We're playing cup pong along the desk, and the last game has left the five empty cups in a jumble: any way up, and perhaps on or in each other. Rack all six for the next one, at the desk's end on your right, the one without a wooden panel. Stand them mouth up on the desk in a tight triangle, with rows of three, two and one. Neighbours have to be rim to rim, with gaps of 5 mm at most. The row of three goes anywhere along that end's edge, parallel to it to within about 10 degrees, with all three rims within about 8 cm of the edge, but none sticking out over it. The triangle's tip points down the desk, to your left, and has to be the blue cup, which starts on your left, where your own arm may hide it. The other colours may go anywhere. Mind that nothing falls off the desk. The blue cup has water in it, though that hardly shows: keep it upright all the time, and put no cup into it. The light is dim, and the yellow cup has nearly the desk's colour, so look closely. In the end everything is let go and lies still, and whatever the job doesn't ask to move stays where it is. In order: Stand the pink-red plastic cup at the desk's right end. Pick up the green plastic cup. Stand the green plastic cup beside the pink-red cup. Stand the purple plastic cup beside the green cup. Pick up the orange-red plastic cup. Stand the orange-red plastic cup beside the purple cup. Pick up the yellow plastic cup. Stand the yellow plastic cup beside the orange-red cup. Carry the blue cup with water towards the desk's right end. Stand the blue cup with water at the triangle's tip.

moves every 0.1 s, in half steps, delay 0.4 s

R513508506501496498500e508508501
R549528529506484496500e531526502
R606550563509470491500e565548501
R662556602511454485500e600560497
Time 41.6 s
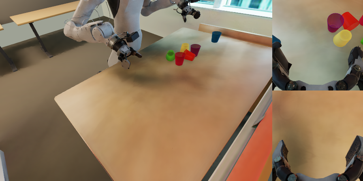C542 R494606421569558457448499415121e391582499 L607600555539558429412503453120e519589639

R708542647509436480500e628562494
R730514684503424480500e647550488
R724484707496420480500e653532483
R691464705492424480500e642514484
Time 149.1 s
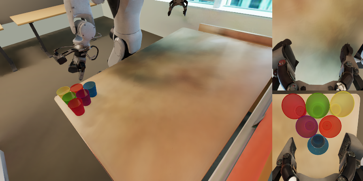C542 R408613409463587466432500573091e425488467 L562577511484587453404499530091e588494614

hold
hold
hold
hold
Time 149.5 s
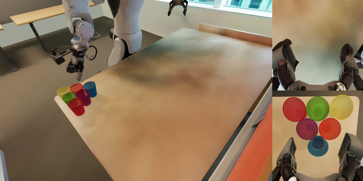C542 R407612408463586466432500573091e425488467 L562577511484587453404499530091e588494614

hold
hold
hold
hold
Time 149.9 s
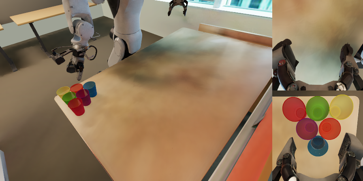C542 R407612408463587466432500573091e424488467 L562577511484587453404499530091e588494614

hold
hold
hold
hold
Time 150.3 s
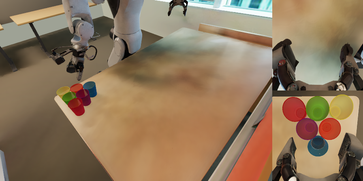C542 R407612408463587466432500573091e424488467 L562577511484587453404499530091e588494614

done
